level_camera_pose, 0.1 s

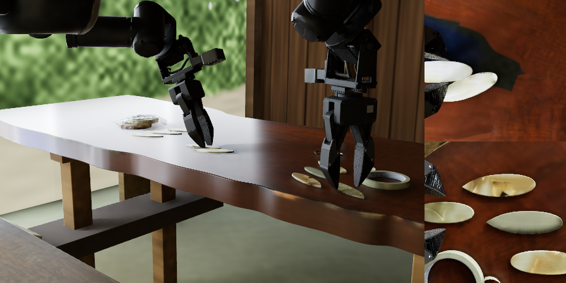R 251 285 919, 1 100 -2, 93 0 36, 43. L -17 287 1266, 35 89 -29, -48 -10 -87, 29. Camera 300, 0 22 98, 100 0 0
R563571480501600498593500536043 L496572567535589471452490413029

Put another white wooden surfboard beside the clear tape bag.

R563567480501600498593500536043 L495568567534589471452490413024
